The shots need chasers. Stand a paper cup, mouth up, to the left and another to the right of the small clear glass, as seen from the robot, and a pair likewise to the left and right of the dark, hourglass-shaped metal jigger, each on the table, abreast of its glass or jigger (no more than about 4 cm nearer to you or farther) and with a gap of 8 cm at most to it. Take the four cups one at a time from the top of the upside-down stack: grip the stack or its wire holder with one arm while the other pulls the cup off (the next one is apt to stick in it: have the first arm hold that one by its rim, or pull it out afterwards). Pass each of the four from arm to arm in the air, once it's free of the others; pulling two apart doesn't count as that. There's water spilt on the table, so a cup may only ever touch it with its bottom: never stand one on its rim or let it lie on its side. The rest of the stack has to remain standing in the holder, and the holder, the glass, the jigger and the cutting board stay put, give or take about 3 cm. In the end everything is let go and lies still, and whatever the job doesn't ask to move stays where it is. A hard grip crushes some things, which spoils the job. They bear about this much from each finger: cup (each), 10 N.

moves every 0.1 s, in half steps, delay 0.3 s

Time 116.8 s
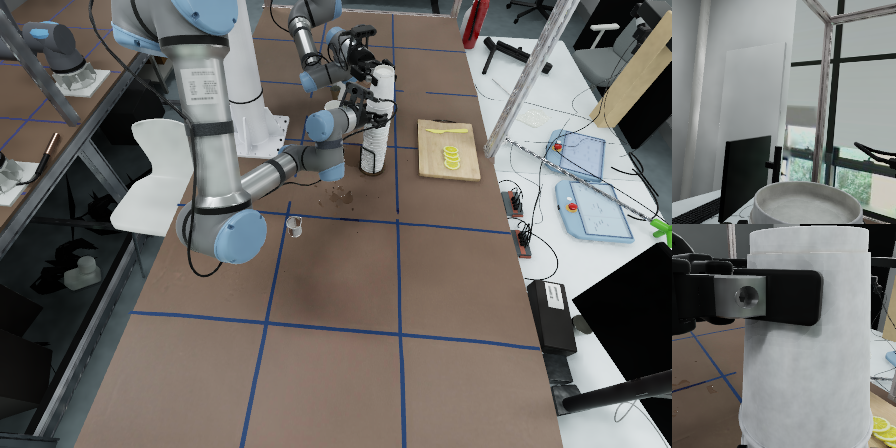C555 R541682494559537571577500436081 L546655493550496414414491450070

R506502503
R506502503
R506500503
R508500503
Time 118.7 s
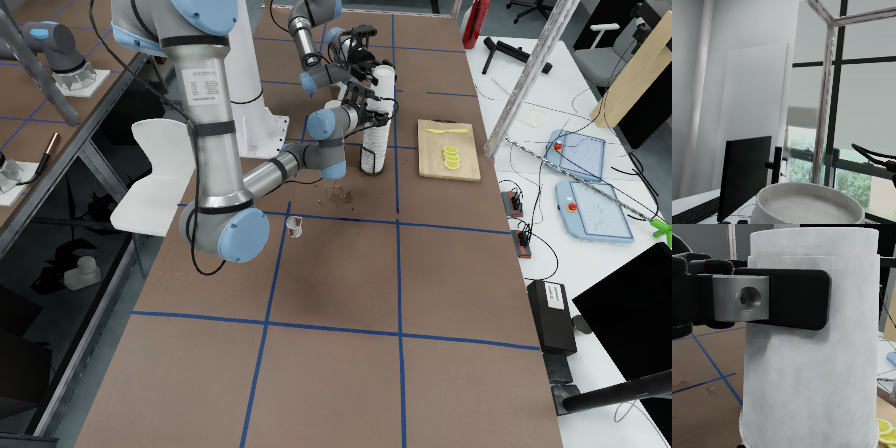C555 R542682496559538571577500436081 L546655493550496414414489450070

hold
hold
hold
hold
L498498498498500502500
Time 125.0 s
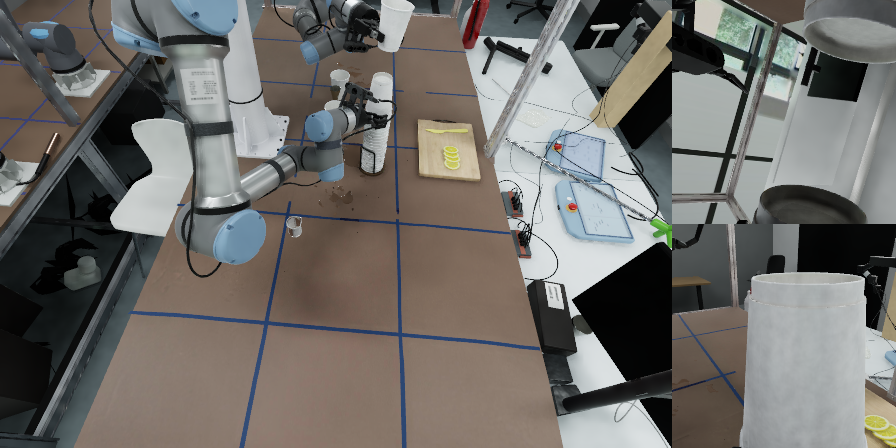C555 R541682493559538571577500436087 L546624493550496414584525548071

hold
hold
R493456493
R486412484
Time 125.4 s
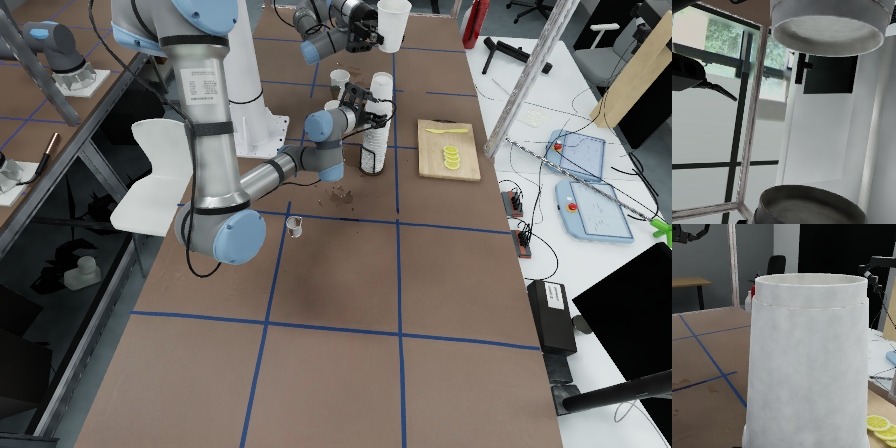C555 R541682494559538571577500436087 L547624493550496414586515549071

R479370474
R476342469
R473326465
R471320465
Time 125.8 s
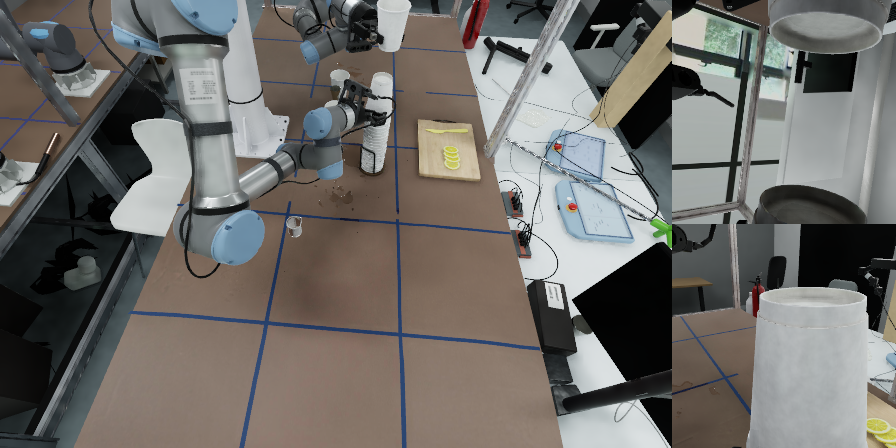C555 R540678493559537572577500436087 L546623493550496414586514549071

R476362473
R476360471
R476358471
R474342469
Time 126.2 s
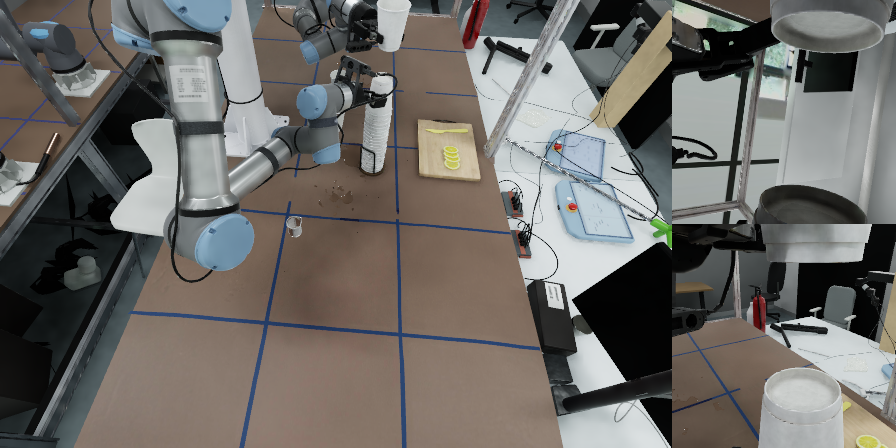C555 R537658490559537572577500436087 L546623493550496414586514549071

R471330465
R469322466
R476362473
R474360473
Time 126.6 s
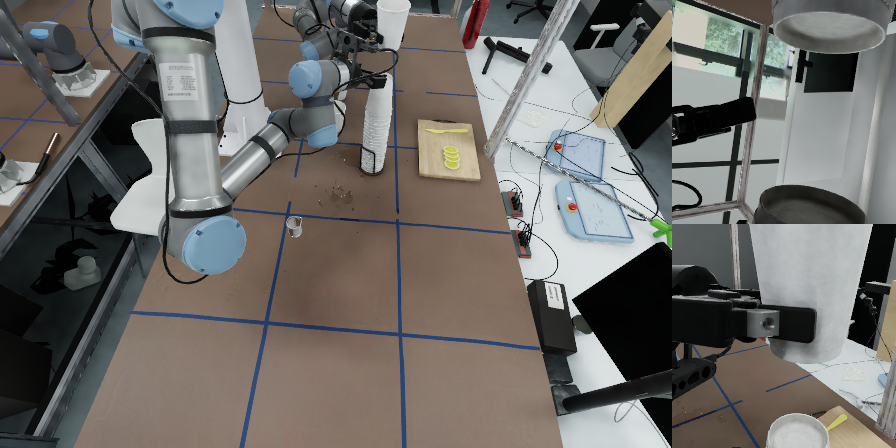C555 R534641486559538571577500436087 L546623493550496414586514549071

R481394478
R486416484
R491444489
R495468493
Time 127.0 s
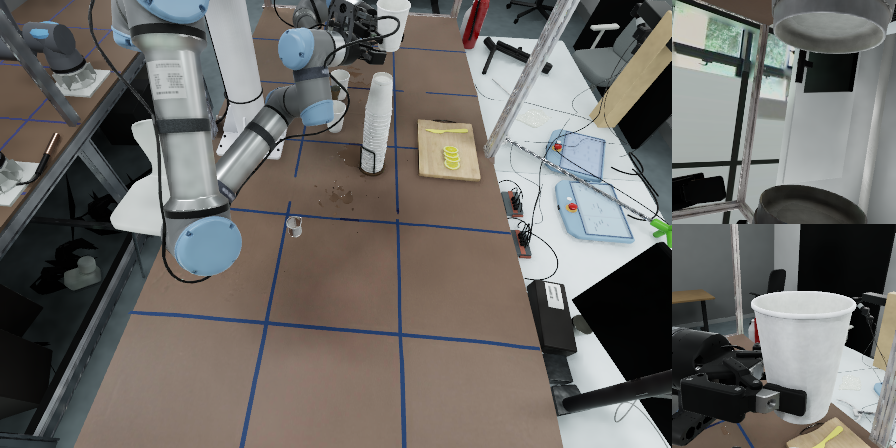C555 R531622483559538571577500436087 L546623493550496414586514549071

R498482496
R500490498
R500494498
hold
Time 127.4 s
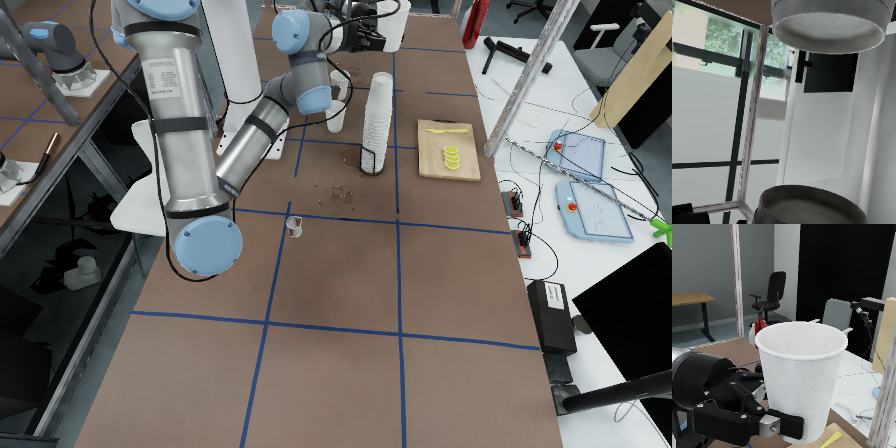C555 R529614481559538571577500436087 L546623493550496414586514549071

hold
hold
hold
hold
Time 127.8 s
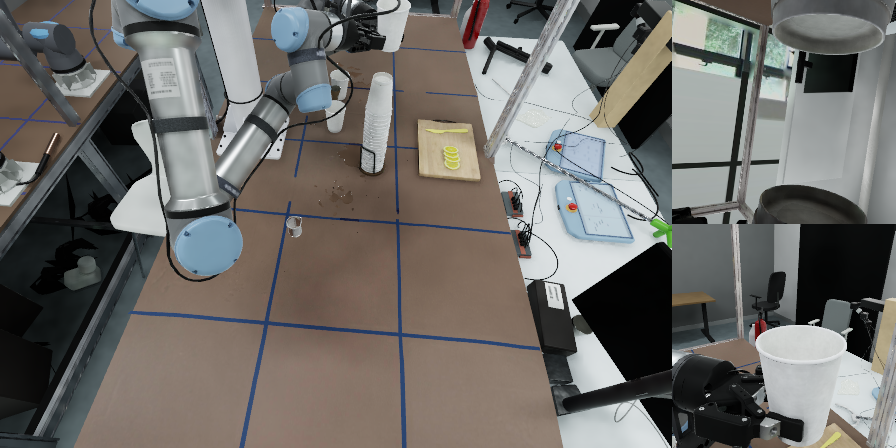C555 R529614481559538571577500436087 L546624493550496414586514549071

hold
R523506521
R570512574500500498500
R613516627499500496500
R621514644499500494500
R596510619
R561506583
R532504546
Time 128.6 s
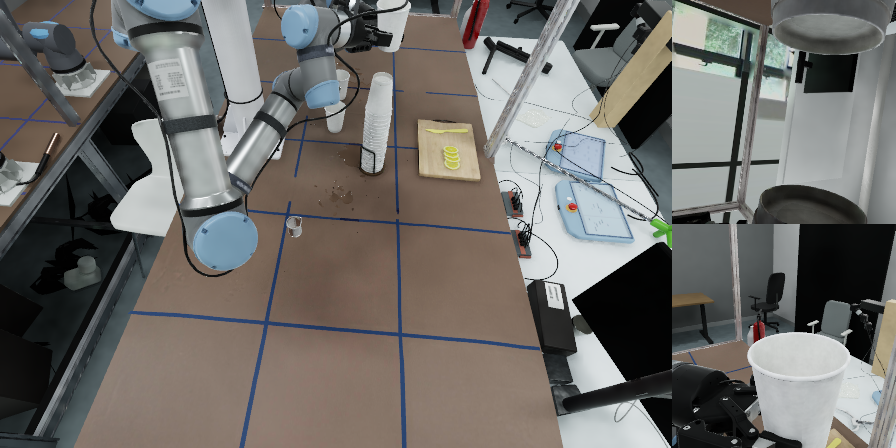C555 R536614488559537571577499436087 L546624493550496414586514549071

R515504524
R507504511
R505504505
R502502504
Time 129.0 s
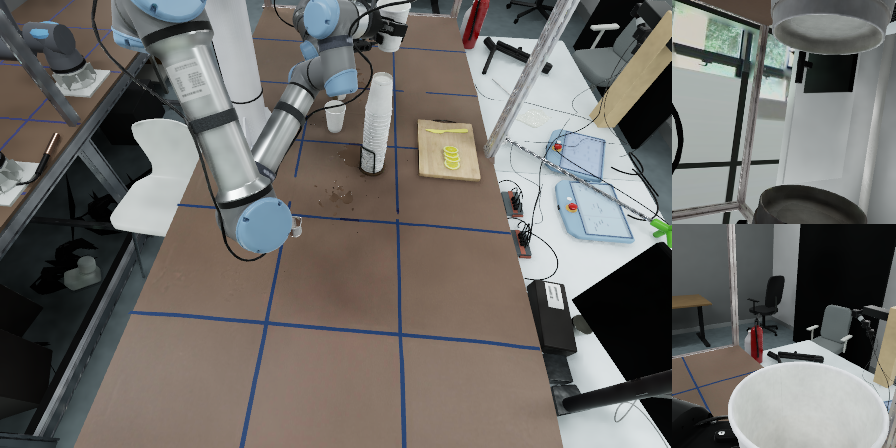C555 R545615499560536571577498436087 L546624493550496414586514549071

hold
hold
hold
hold
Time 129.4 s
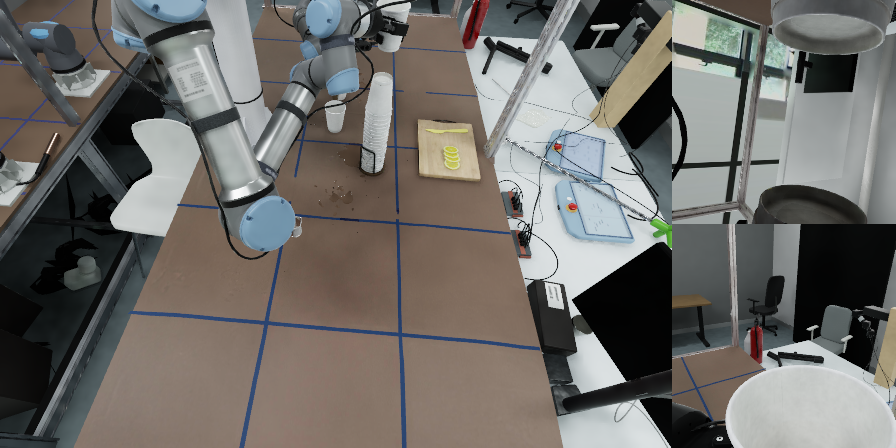C555 R546615500560536571577498436087 L546624493550496414586514549071

hold
R498500498500500500494
R498498498500500500494
R500496500500500500494
R500496500
R502494502
R504492501
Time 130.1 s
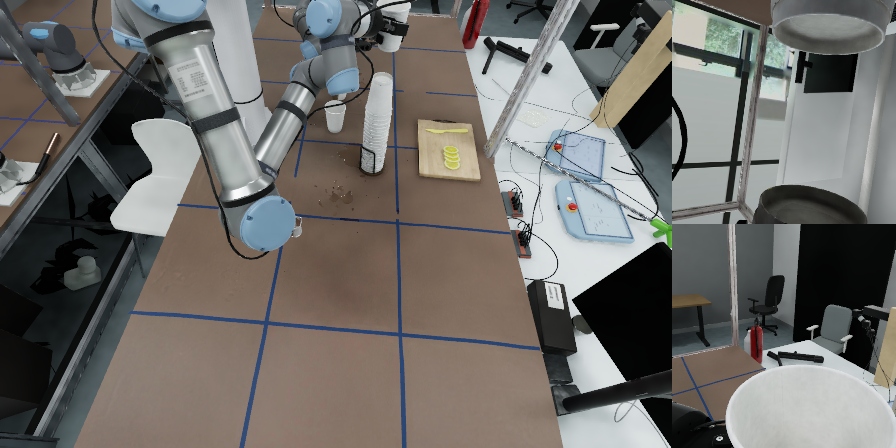C555 R546615500560536571577497436086 L546624493550496414586514549071

R504490503
R504490503
R504492503
R504492501
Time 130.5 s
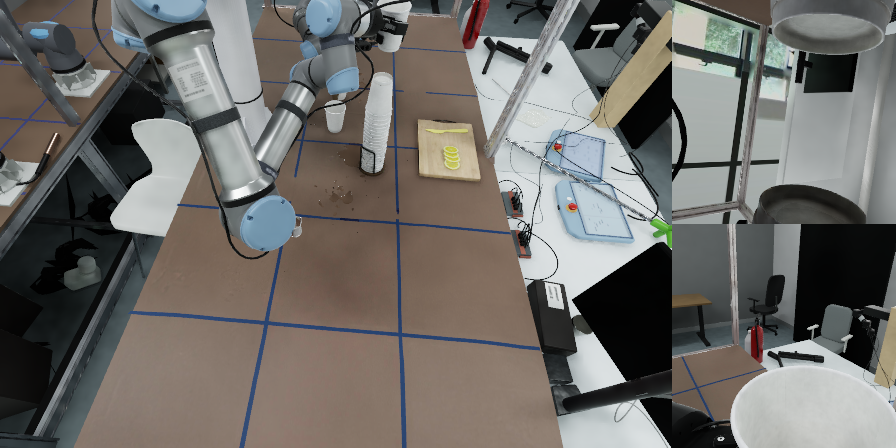C555 R545615501560536571577497436081 L546624493550496414586514549070

R502492502
R500500500
R500500500
hold
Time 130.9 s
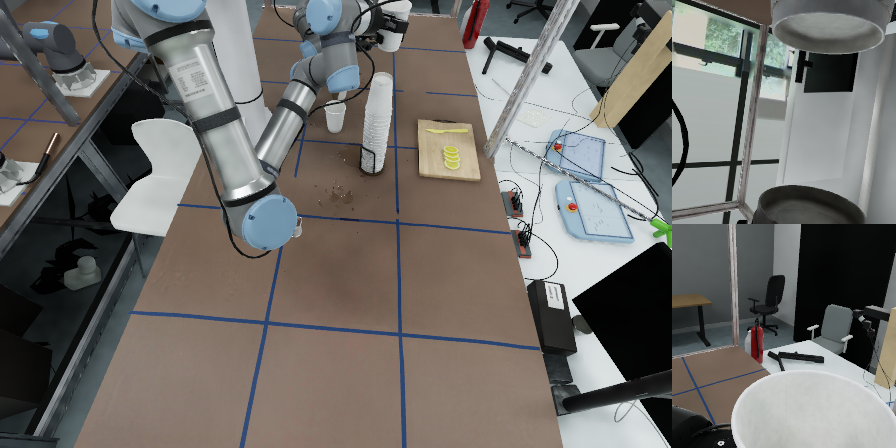C555 R546614501560536571577497436081 L546623493550496414586514549070

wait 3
L498500502500500500518
L499500504500500500518
L497500504500500500518
L497500504500500500518
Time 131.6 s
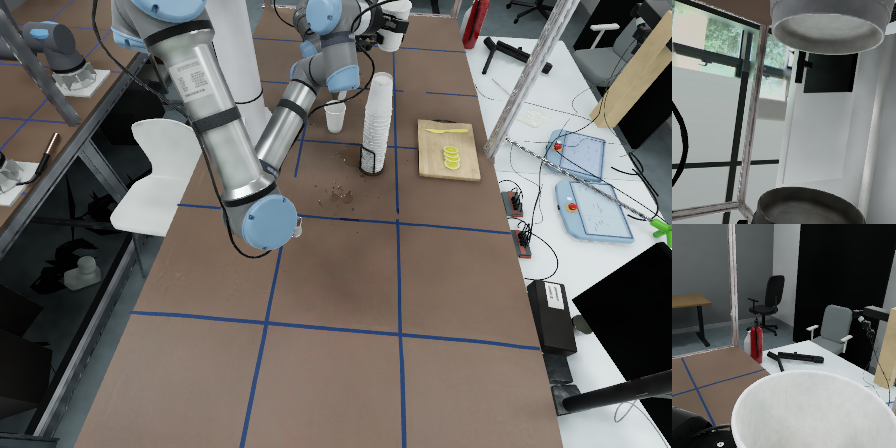C555 R546614501560536571577497436081 L546624493550496414586514549070

L497500504500500500512
hold
hold
hold
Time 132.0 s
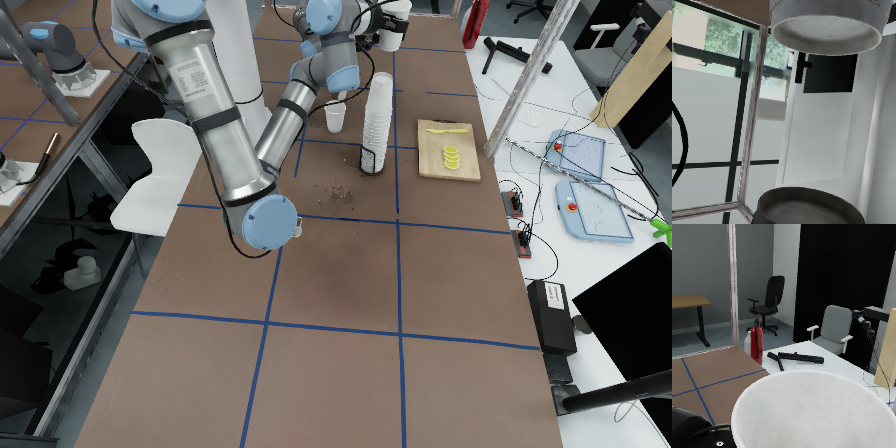C555 R546614501560536571577497436081 L546624494550496414586514549088

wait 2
L490542513502500500500
L466636551508500497500
L439722592513500492500
L444704586511500495500
L443694590511500495500
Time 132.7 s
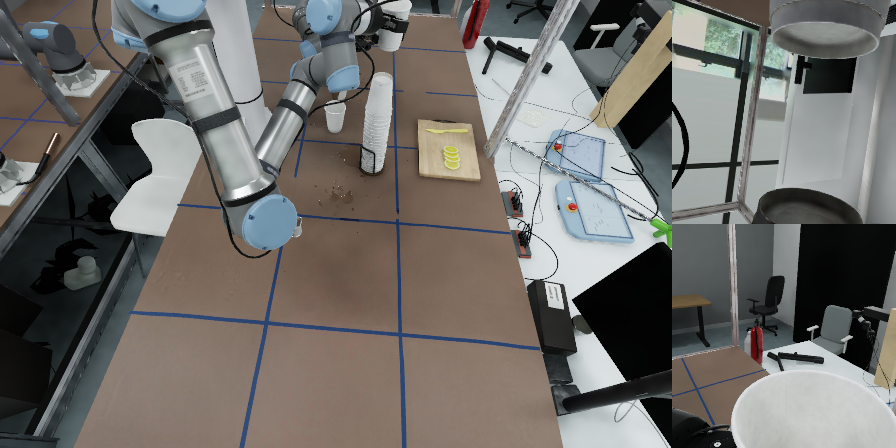C555 R546614501560536571577497436081 L545626495550496414586514549088

L460630566507500495500
L473584544506500497500
L485546524
L494524513
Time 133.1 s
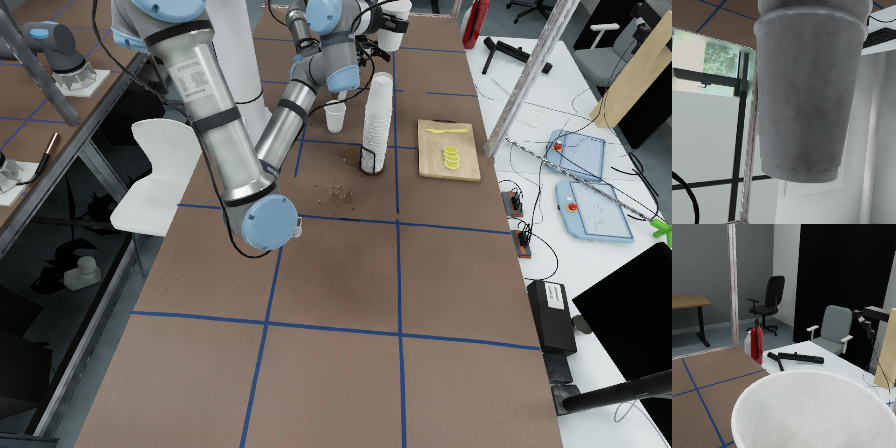C555 R546614501560536571577497436081 L539648504550499413586510550088

L497512504
L500508502
L500504500
hold
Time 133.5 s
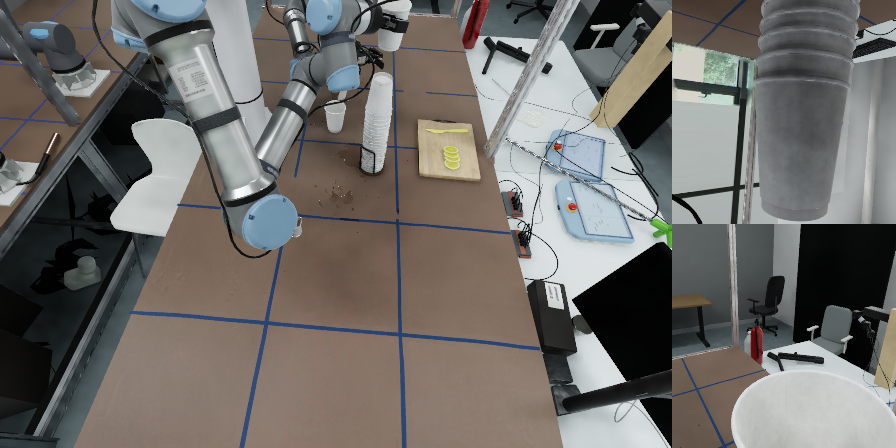C555 R546614501560536571577497436081 L536656508550500413586508550088

hold
hold
hold
hold
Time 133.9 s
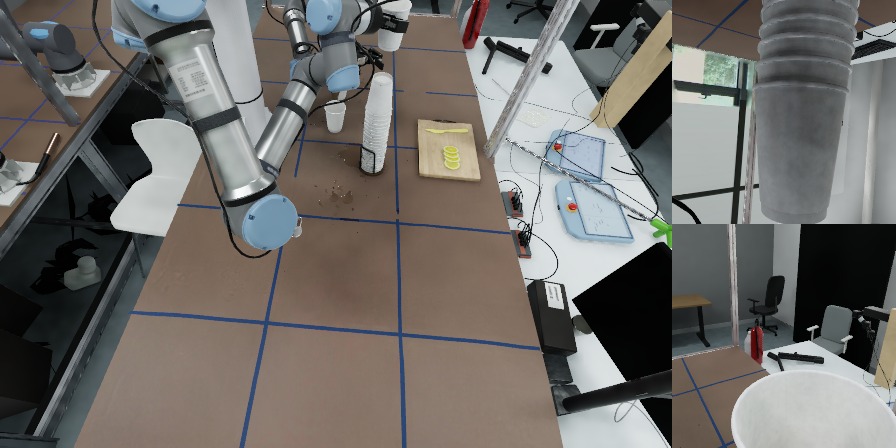C555 R546614501560536571577497436081 L536657509550500413586508550088

R503502496500502502500
R516510486501510506500
R532522468502524514500
R553536441501540520500
R572552412502558528500
R582566383502574532500
R588578350502588534500
R586588318502600532500
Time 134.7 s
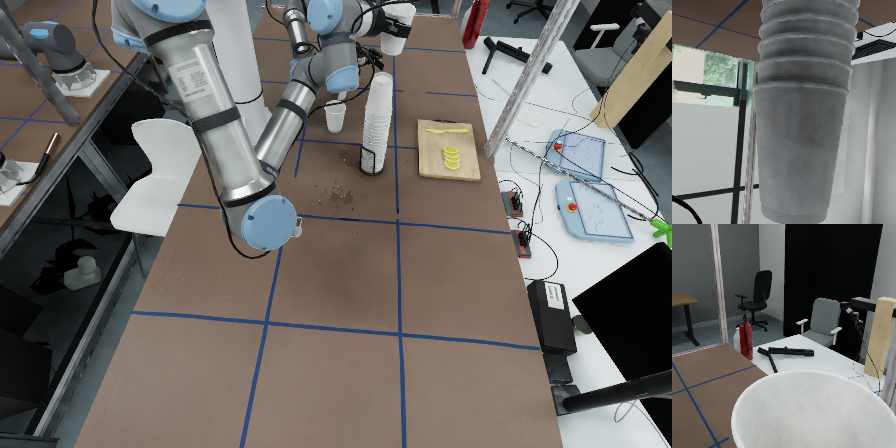C555 R549616498564539566571501430081 L536657508550500413586508550088

R576590289502610528500
R561586262499616522500
R542578243496620515500
R523556298495592509500
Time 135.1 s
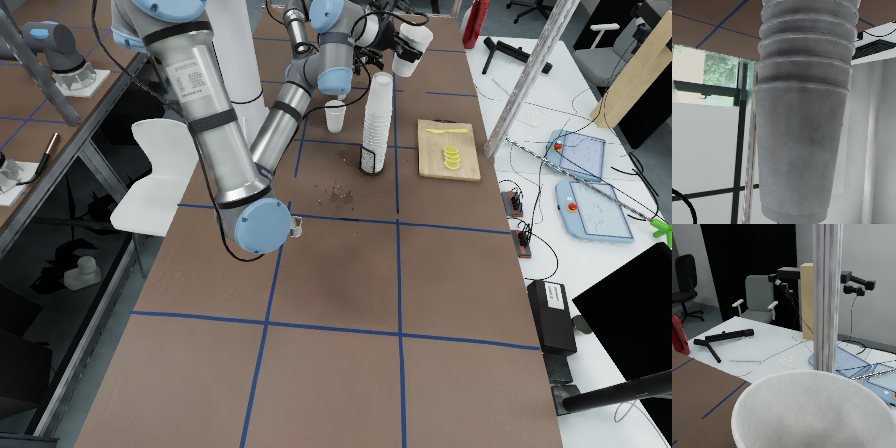C555 R560625481577549541542510410081 L536657508550500413586508550088

R506542292490590501500
R489528286487590496500
R475516271482592488500
R462502265478592483500
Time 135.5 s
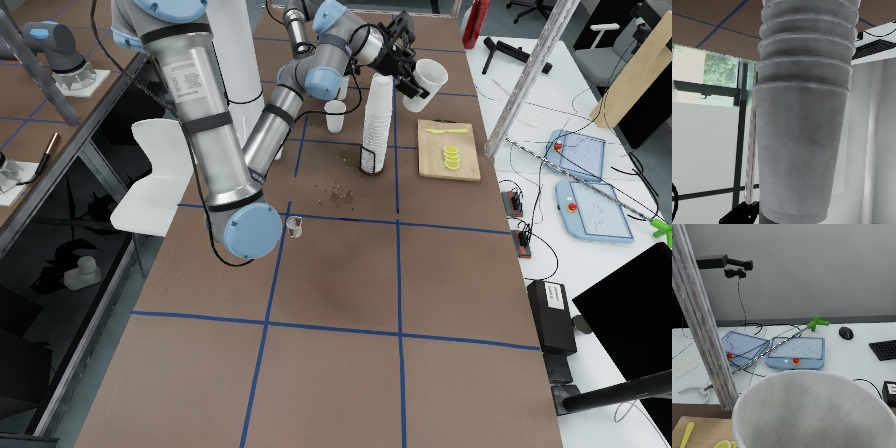C555 R567635453583555502496511401081 L536657508550500413586508550088

R451486274473586479500
R444472293471576475500
R441464322471564475500
R445460352473552475500
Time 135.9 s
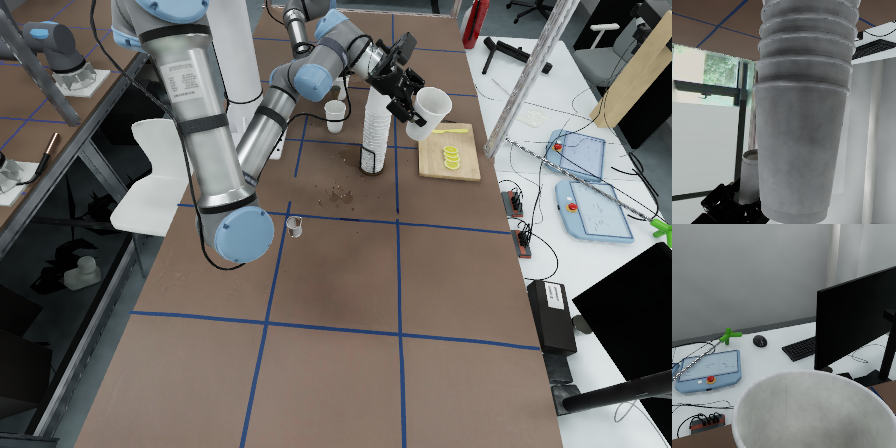C555 R565637426579552467459505409081 L536656508550500413586508550088

R453462385477540479500
R466470420482528484500
R478478450489516489500
R487488473493508495500
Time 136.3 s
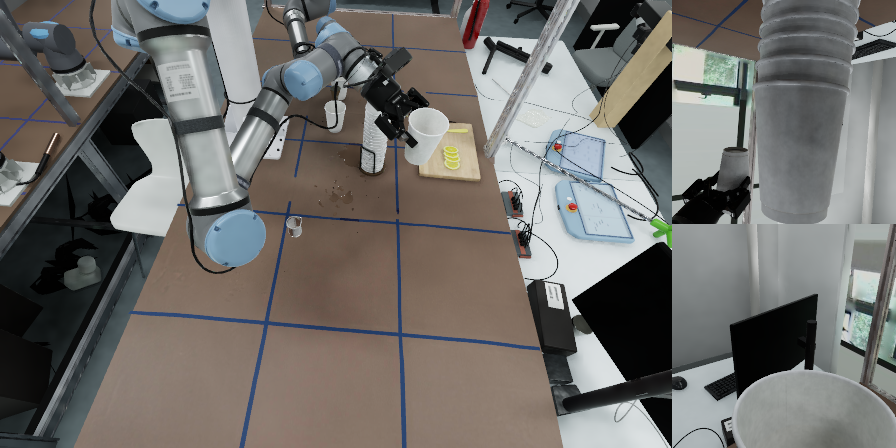C555 R558634403570539440435501424081 L536656508550500413586508550088

R492494487
R495496495
hold
hold
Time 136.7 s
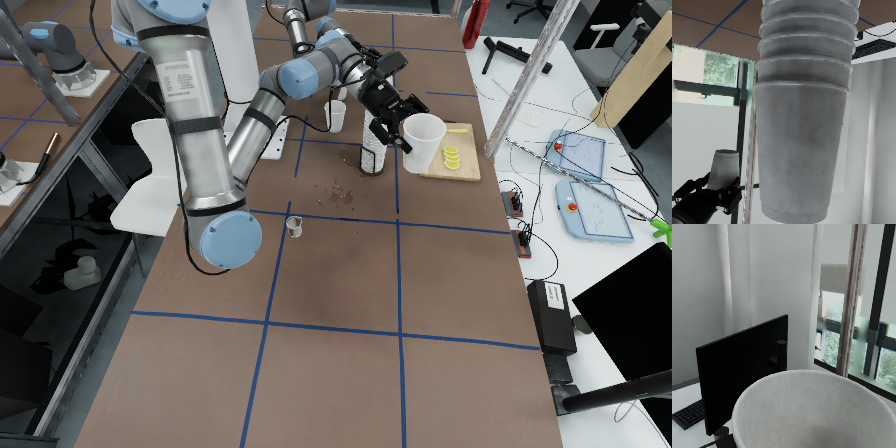C555 R555631396566532432428500430081 L536656508550500413586508550088

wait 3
R498508502
R495532507
R485566512501502504500
R472608520
R457650524501502508500
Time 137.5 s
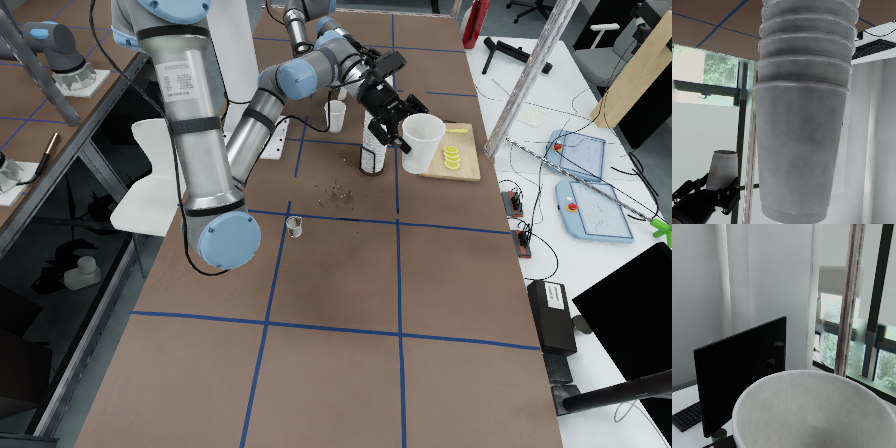C555 R555631395566531432428500431081 L536656508550500413586508550088

R437688528499502508500
R415718531499500510500
R391740530497498508500
R408688522497498506500
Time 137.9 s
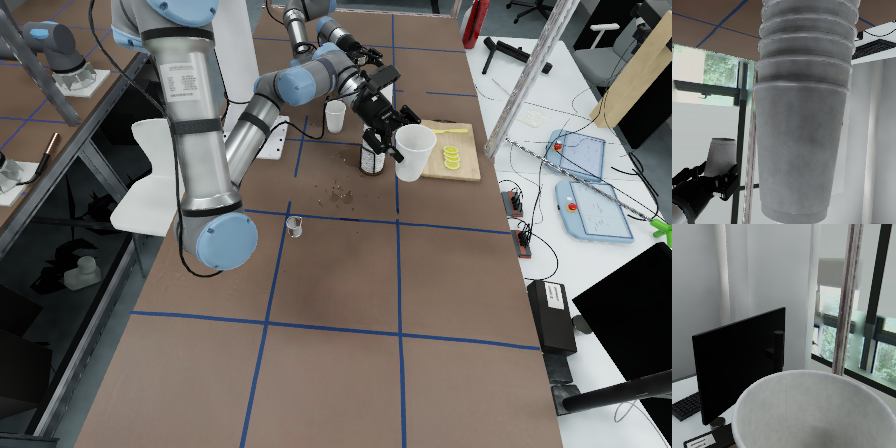C555 R552642397565532431428499431081 L536656508550500413586508550088

R391694516495494507500
R372698510495490505500
R345714503493486505500
R373668500494488503500
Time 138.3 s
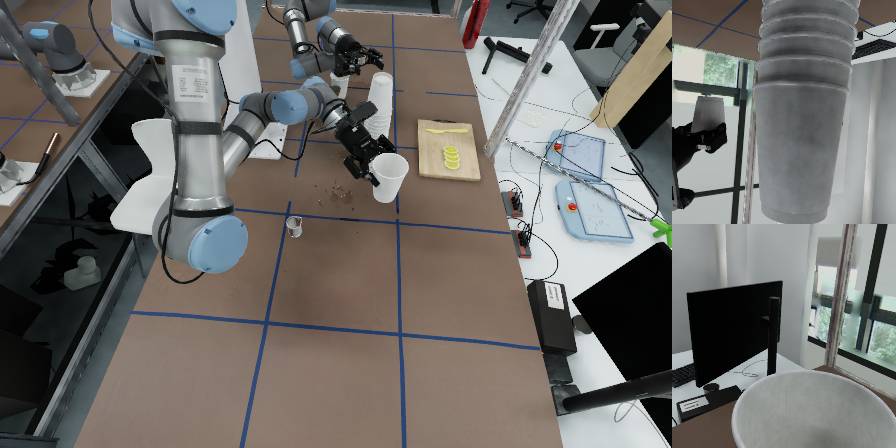C555 R541668401564534431428496431081 L536656508550500413586508550088

R358668492494484501500
R348660481494478501500
R331662471496470499500
R322656462498464498500
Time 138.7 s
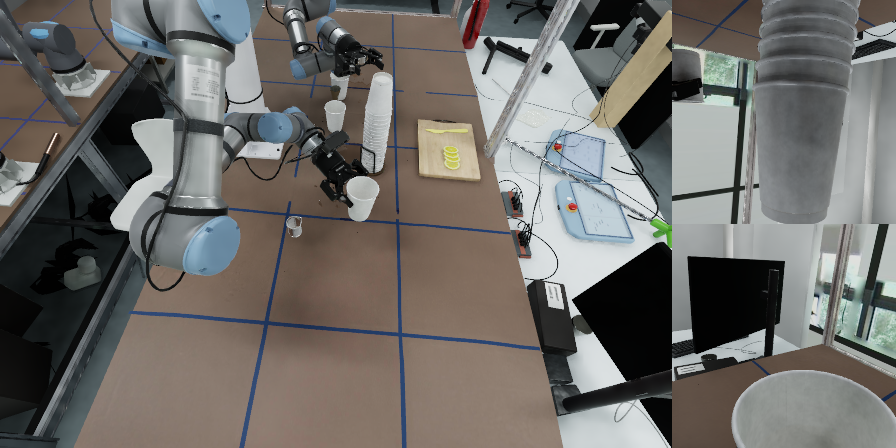C555 R525691402566534433431493428081 L536656508550500413586508550088

R325642454500458498500
R336622448504456498500
R352602446508454499500
R370584448510454501500
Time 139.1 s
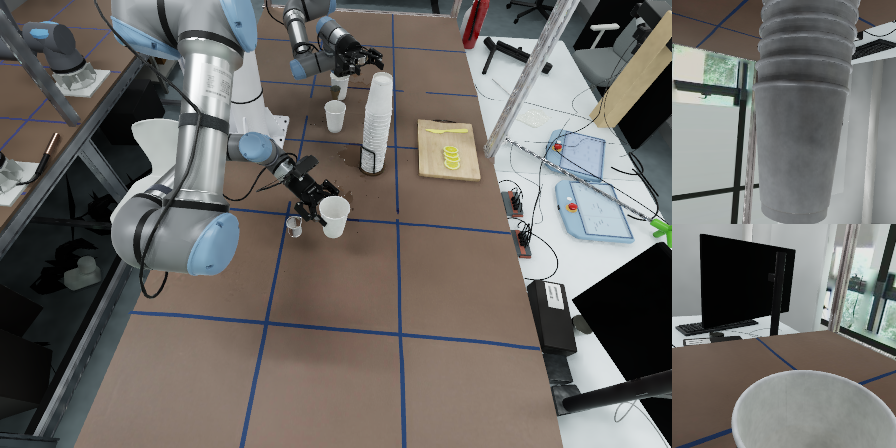C555 R506711400573533440439492421081 L536656508550500413586508550088

R391568451512456502500
R412554457512458502500
R431542462512464502500
R448530470510470503500
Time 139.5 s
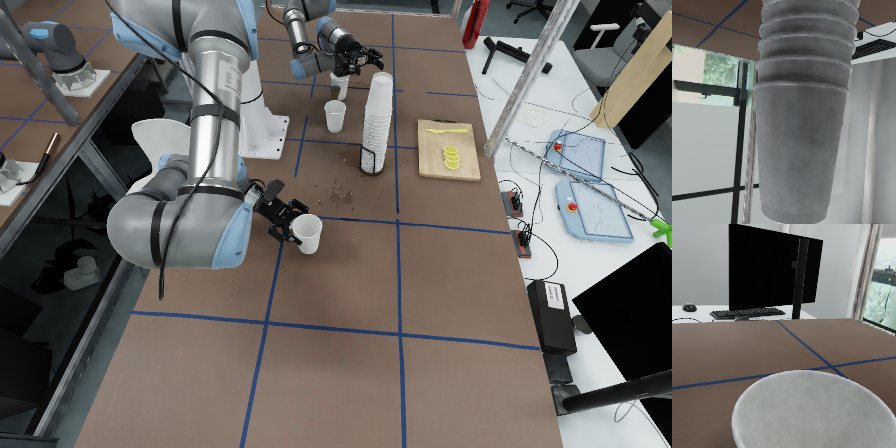C555 R487724394583533456455494411081 L536656508550500413586508550088

R465520478508478503500
R478512485504486501500
R489508489502492502500
R495504493
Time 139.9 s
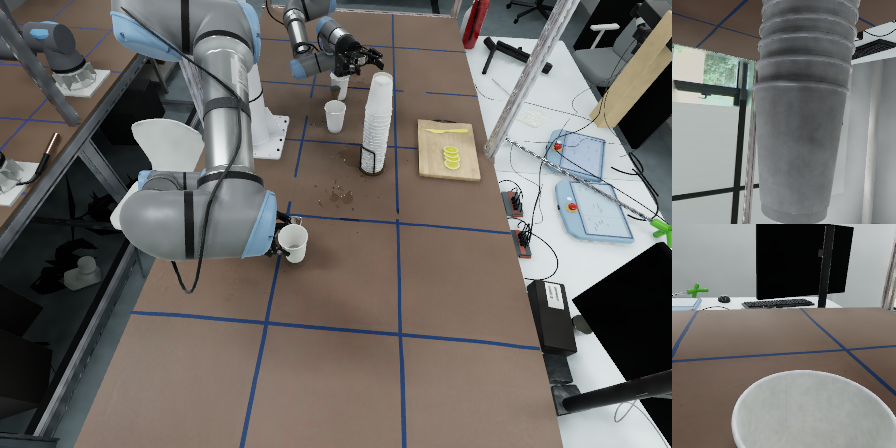C555 R477730389589537473471499404081 L536656508550500413586508550088

R497502494
R499502496
hold
hold
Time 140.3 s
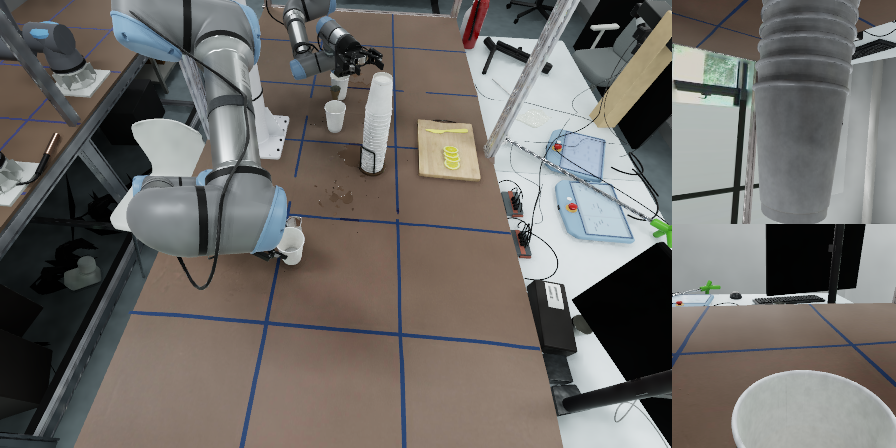C555 R475731388590537476474500403081 L536656508550500413586508550088

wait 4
R502506500 L500500500488500520500
R502510500 L500500500477500539500
R504514498 L500500500469500554500
R504518499 L500500500463500561500
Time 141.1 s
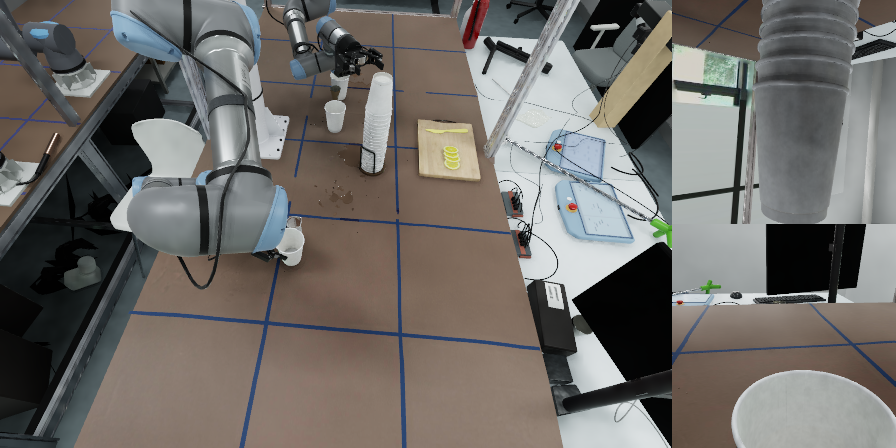C555 R475731388590538476474500403081 L536656508550500413586508550088

R502516500 L500500500467500557500
R502516500 L500500500458500570500
R500516500 L500500500452500583500
R500514502 L500500500449500589500
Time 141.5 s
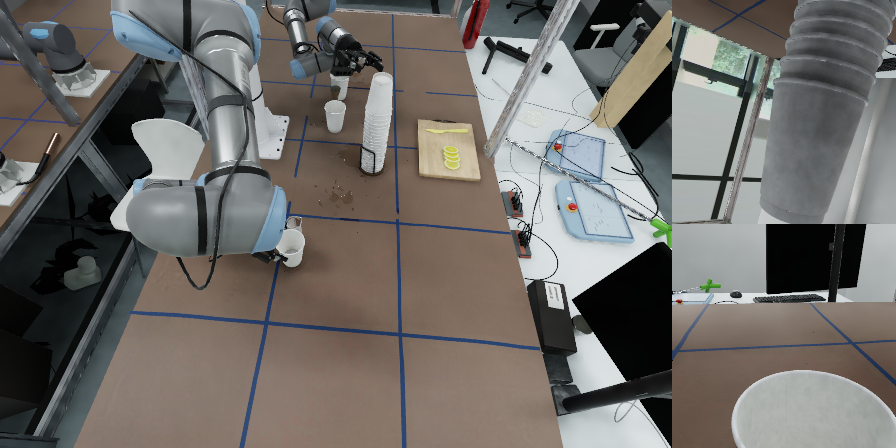C555 R476733387590537476474500403081 L536656509550500414581533547088

R500514502 L498500498442500598500
R500512502 L498500498442500600500
R500512502 L498500498442500600500
R500508502 L498500498454500580500
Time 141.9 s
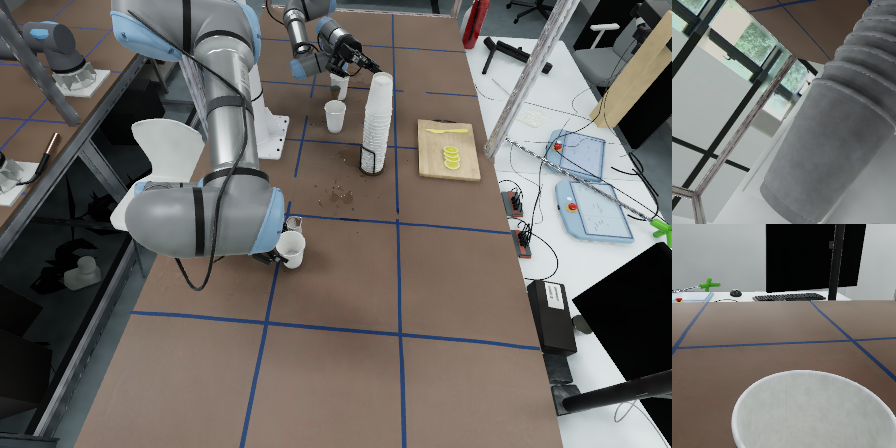C555 R476734387590537476474500403081 L537656509550500414568562539088

R500508502 L498500498452500581500
R500508502 L498498498450500585500
R500508502 L498498498445500594500
R500506502 L498498498457500574500
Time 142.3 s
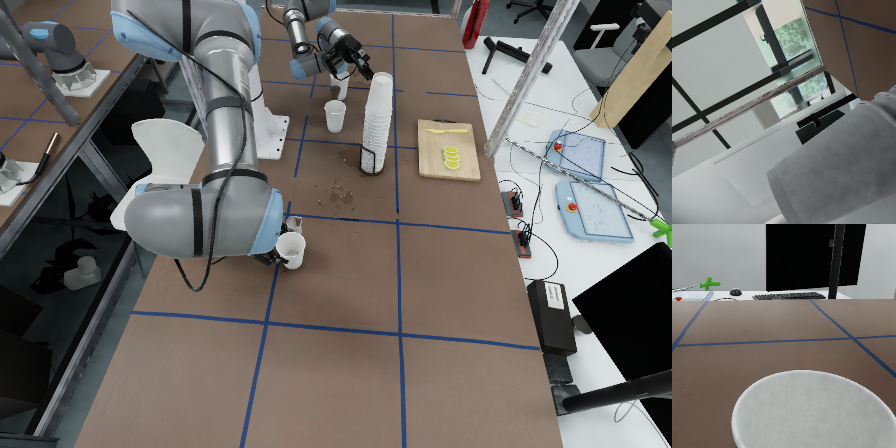C555 R476736387590537476474500403081 L537657509551500414536591522088

R498506502 L496498499453500578500
R498506502 L496498499452500581500
R498508502 L496498499447500591500
R500506502 L498498498457500572500
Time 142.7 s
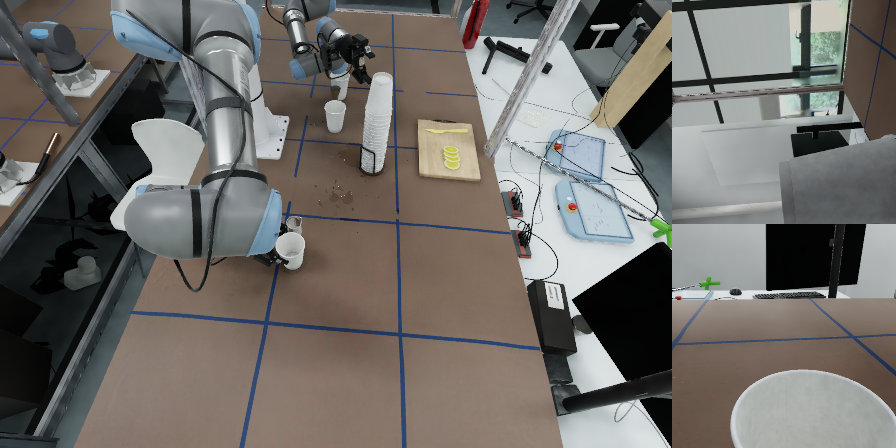C555 R476736387590537476474500403081 L537657509551500414502600502088

R500506502 L498498500447500589500
R500508502 L498498500437500607500
R500506502 L498498500447500589500
R500506502502500500506 L498498500437502607500
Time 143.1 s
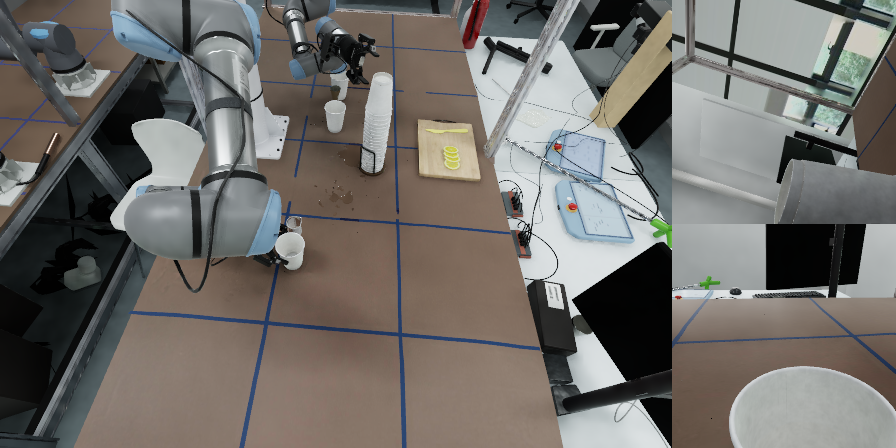C555 R476737387590537476474500403081 L537657509551500414469593482088

R501504504502500500506 L498498500430502618500
R501504504500500500506 L498498498420502635500
R499504504500500500506 L498498500414500648500
R498504502 L500498500432500615500
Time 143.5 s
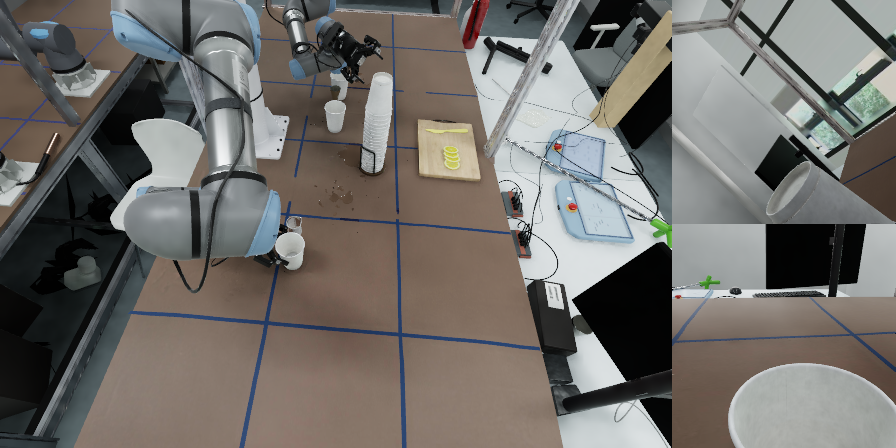C555 R476738387590537476474500403081 L537657509551500414436567463088

L500498500454500580500
L500498500472500548500
L500498500485500524500
L500498500493500511500
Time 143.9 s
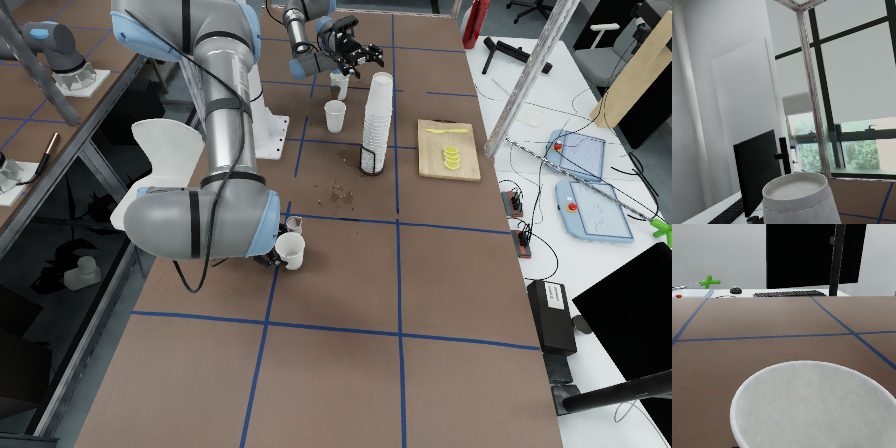C555 R476738387590538476475500403087 L536657508550500414414510450088

L500498500497500504500
hold
hold
hold
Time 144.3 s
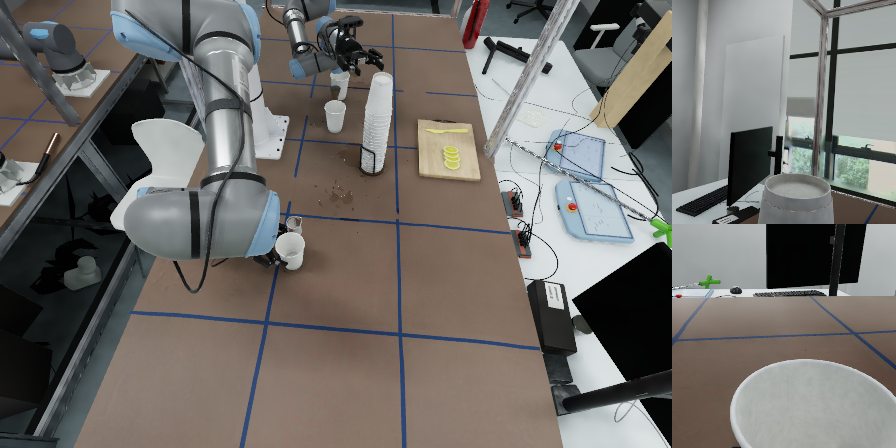C555 R476739387590537476475500403087 L536657508550500414414493450088

hold
hold
R492492503505506505500
R471472510512522519500
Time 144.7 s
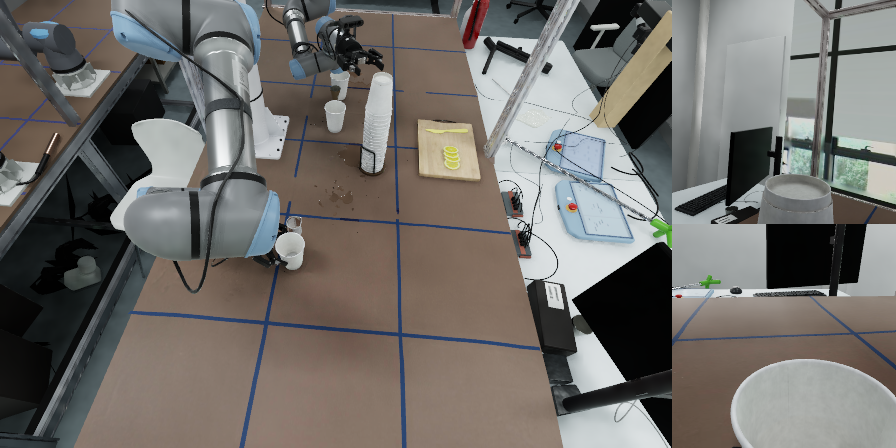C555 R476739387590537476474500403087 L536657508550500414414492450088

R437448528521540540500
R400424555530552563500
R375412580534556576500
R380418586531546573500
R408438570523530556500
R440458548514518534500
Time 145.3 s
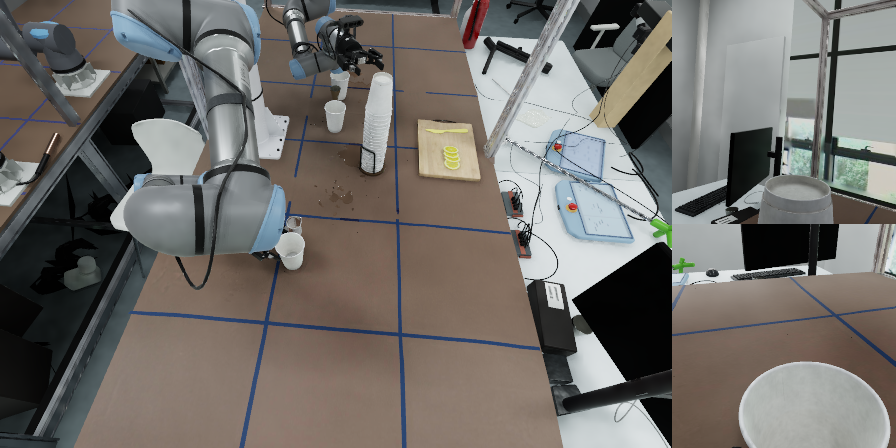C555 R470734390580551468461503408087 L536657508550500414414492450088

R467476528506508519500
R484488514503504510500
R493494507
R496496502
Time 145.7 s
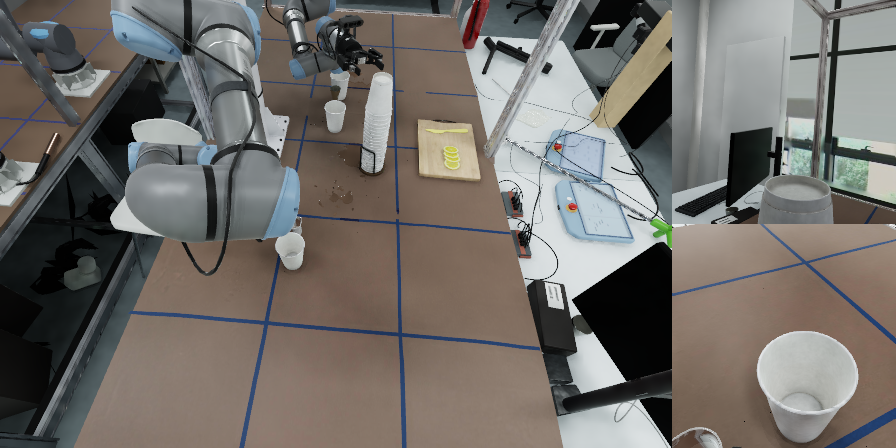C555 R458726398559572463446501416087 L536657508550500414414493450088

hold
hold
hold
hold
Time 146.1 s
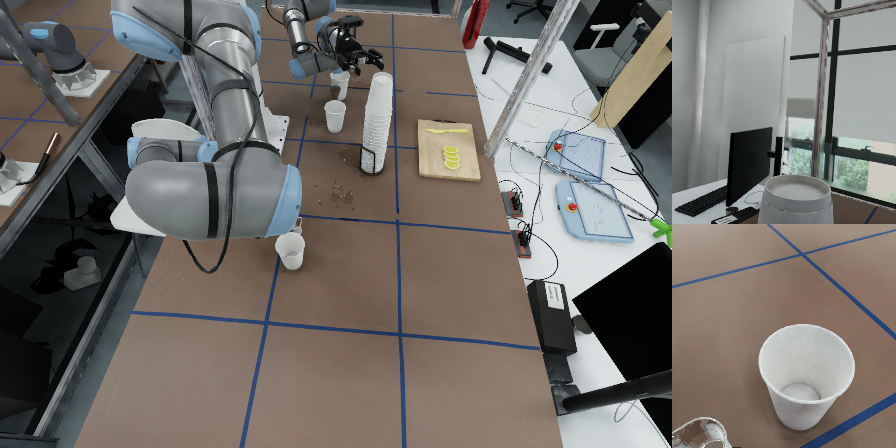C555 R456724400556574463445500416087 L536657508550500414414493450088

hold
R502502502
R503504510500496502500
R503508524501494504500
R505512540501490508500
R507514558501484510500
R511516573502480512500
R517516589504476514500
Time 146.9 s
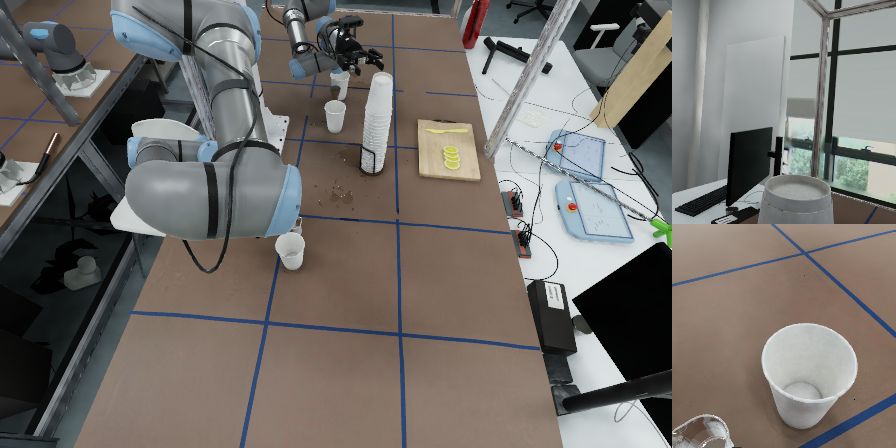C555 R456725401556575464447499415087 L536657508550500414414492450088

R525514602504470514500
R533510615504466514500
R542504624505462511500
R553496628505460507500
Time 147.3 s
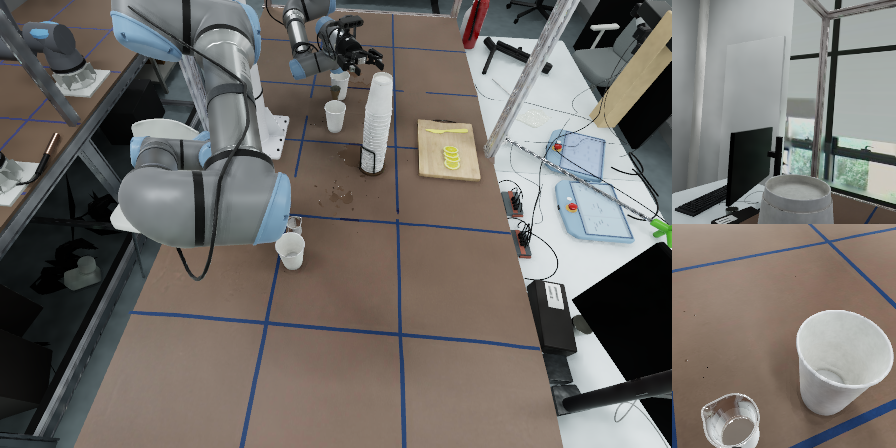C555 R458726409555578469453497412087 L536657508550500414414492450088

R561488631506458503500
R569478632506458501500
R575470630506458497500
R578464623503458494500
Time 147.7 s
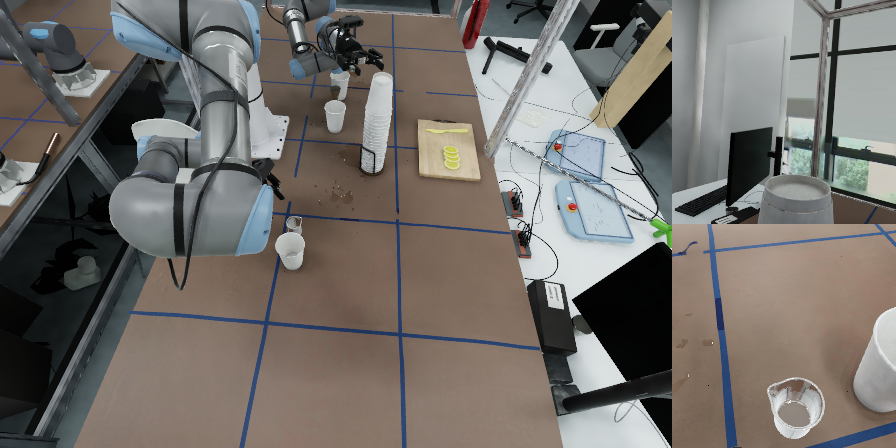C555 R463727425555581480470497405087 L536657508550500414414492450088

R581458615503460492500
R578456603503462490500
R574456589500466488500
R566458576500472488500
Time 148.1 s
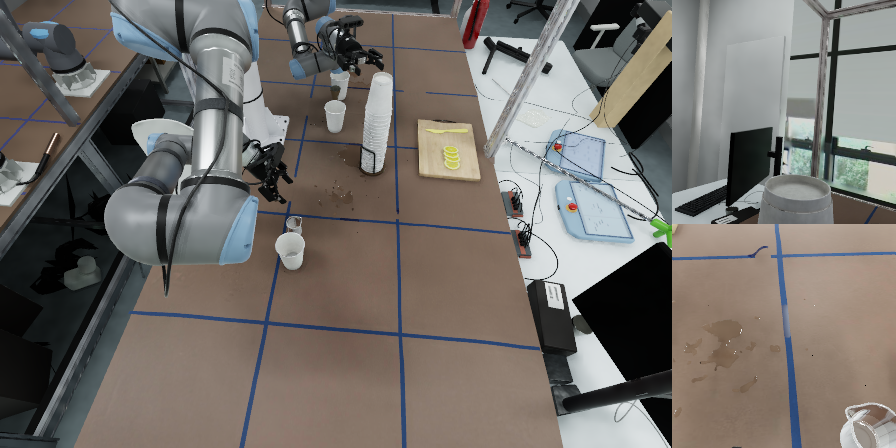C555 R470724438557581491485499401087 L536657508550500414414492450088

R554462560500478488500
R540472543501484492500
R528480529499490494500
R516488516499494496500
